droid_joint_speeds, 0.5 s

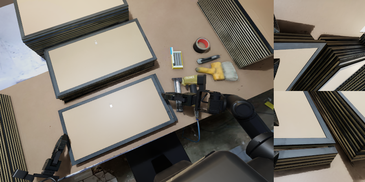R joints 35 -30 -17 -135 -96 49 -22, 319 -167 83, 59 54 -60, -5 -72 -69, 44. L joints 17 19 50 -106 37 68 -52, 354 430 64, 79 -47 -40, -5 -69 72, 44. Camera 246 45 803, 22 -11 -97, -43 -90 0

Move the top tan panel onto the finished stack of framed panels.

[0.03, -0.02, -0.05, 0.06, 0.05, 0.01, 0.13, 0.54, 0.06, -0.05, -0.04, -0.05, 0.10, -0.06, 0.11, 0.59]
